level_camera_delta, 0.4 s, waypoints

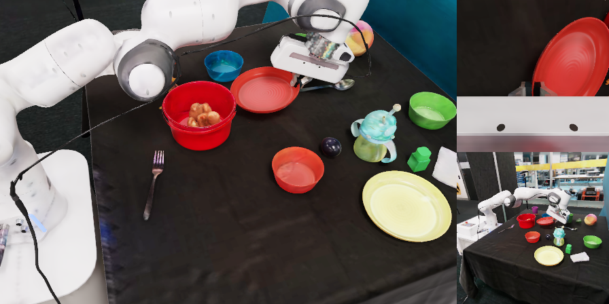R 183 628 830, -36 93 -5, -92 -37 -12, 2. Camera 704, 0 73 68, 100 0 0

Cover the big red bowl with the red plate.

R491431494500500495498
